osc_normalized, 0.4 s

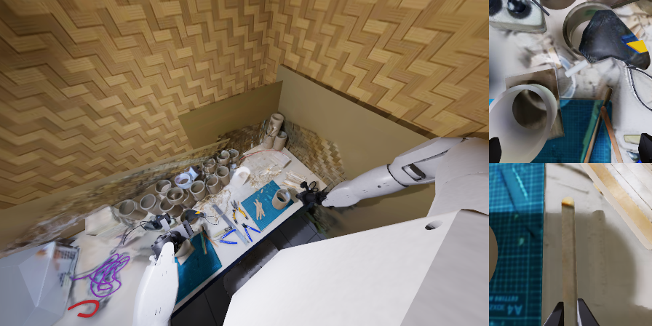R 256 -483 42, 60 14 -79, 1 -99 -17, 9. L 442 213 229, 42 0 -91, 0 -100 0, 89. Base. Head -35 56. Camera 184 14 944, 46 -33 -82, -58 -81 0

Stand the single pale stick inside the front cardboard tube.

[-0.010, 0.012, 0.496, -0.173, 0.155, 0.006, 0.87, 0.000, 0.000, 0.000, 0.000, 0.000, 0.000, -0.97, 0.000, 0.000, 0.000, 0.000, 0.000]
